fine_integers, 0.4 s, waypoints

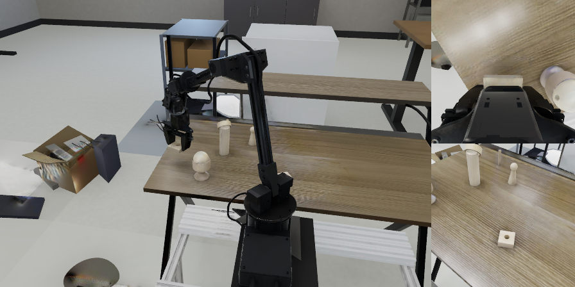R 228 253 73, -1 -1 -100, -44 -90 1, 42. Camera -534 18 548, 84 15 -52, 17 -99 0
22783,25269,7266,30514,-7056,-134,4244

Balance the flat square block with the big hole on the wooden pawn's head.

26649,20569,16077,31081,-4977,-17,2954
